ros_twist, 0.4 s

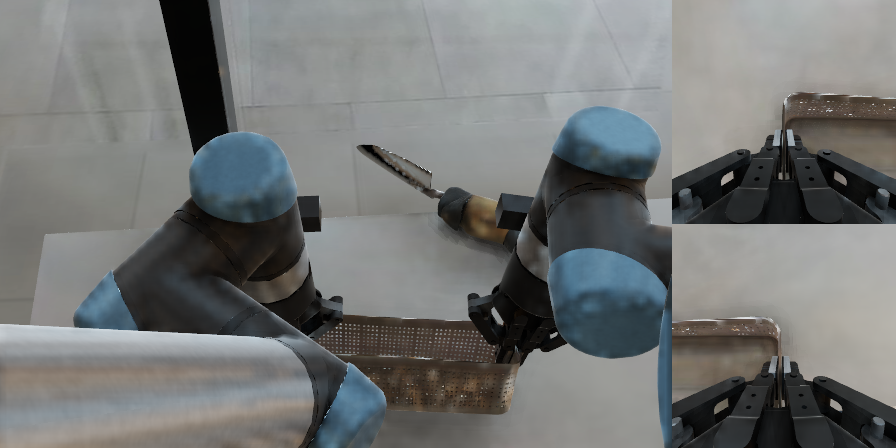R 412 -190 85, -9 10 -99, -15 -98 -8, 3. L 438 46 87, 8 -8 -99, -6 -100 7, 3. Camera 52 16 746, 64 -3 -77, -5 -100 0

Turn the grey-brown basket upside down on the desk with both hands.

right_twist: {linear: {x: 0.000, y: -0.001, z: -0.008}, angular: {x: 0.12, y: 0.86, z: -0.08}}
right_gripper: {position: 0.000}
left_twist: {linear: {x: 0.019, y: -0.005, z: -0.008}, angular: {x: 0.12, y: 0.85, z: -0.08}}
left_gripper: {position: 0.000}
